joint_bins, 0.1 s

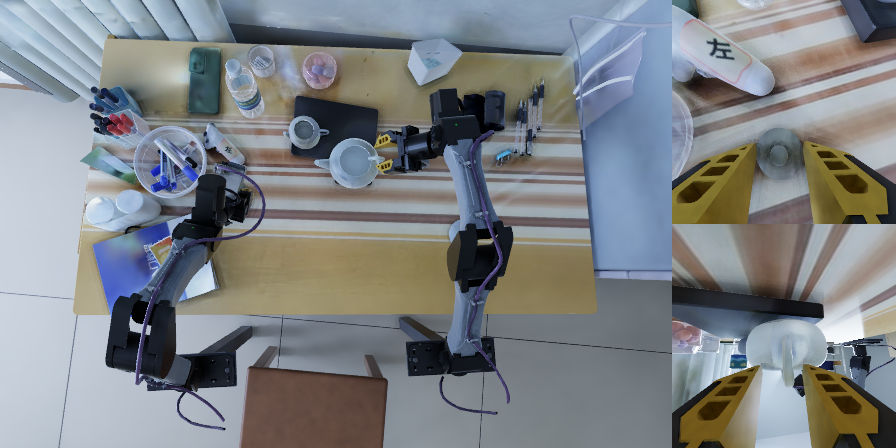R joints 2 140 123 -71 -51 91, 474 -161 92, -1 78 -63, -100 -3 -1, 36. L joints -15 109 58 -4 2 4, 428 185 17, 55 -20 -81, -34 -94 0, 41. Camera 225 -36 1173, 9 -1 -100, -5 -100 1

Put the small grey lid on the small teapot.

128 127 131 123 129 127 98 128 128 128 128 128 128 0
